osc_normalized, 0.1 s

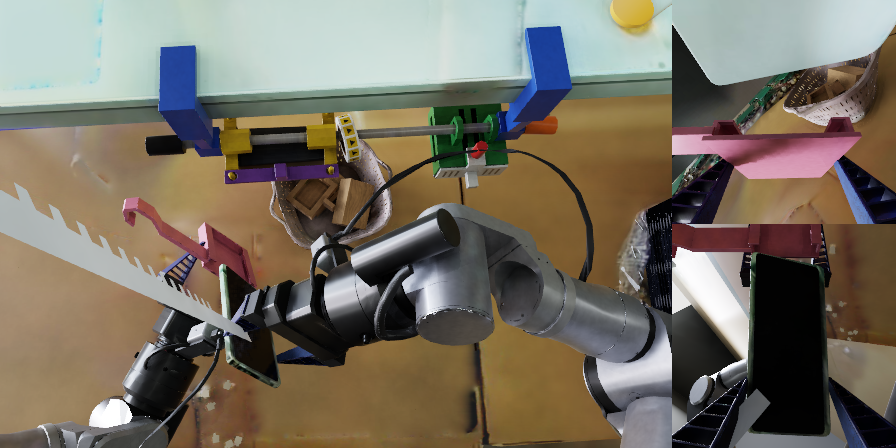R 257 102 284, -17 73 -66, -39 -67 -63, 80. L 387 181 125, 89 -45 -9, -40 -67 -62, 94. Camera 253 2 924, 24 0 -97, 0 -100 0

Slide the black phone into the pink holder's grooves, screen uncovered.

[0.000, 0.000, 0.000, 0.000, 0.000, 0.000, 0.24, 0.007, -0.014, 0.004, -0.009, -0.021, -0.012, -0.02]
